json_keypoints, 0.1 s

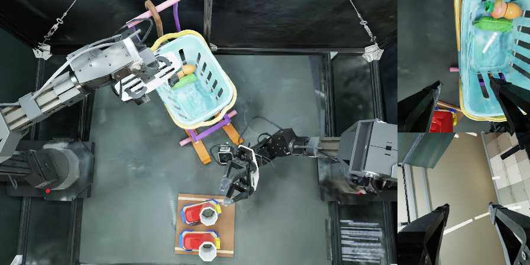R -58 -49 238, -59 68 44, -71 -18 -68, 49. L 203 121 247, 4 -4 -100, 53 -84 6, 59. Camera 3 7 866, 15 2 -99, 1 -100 -1
{"right": {"points": [12.7, -131.1, 185.2, -33.2, -43.3, 261.2, -82.4, -55.4, 214.0]}, "left": {"points": [198.6, 126.0, 366.8, 223.9, 87.7, 249.1, 182.1, 154.1, 244.8]}}

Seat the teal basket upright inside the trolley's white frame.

{"right": {"points": [11.3, -131.4, 186.8, -34.8, -44.0, 263.3, -84.5, -56.5, 215.6]}, "left": {"points": [198.7, 125.9, 366.6, 224.2, 87.3, 249.0, 181.8, 154.3, 244.6]}}
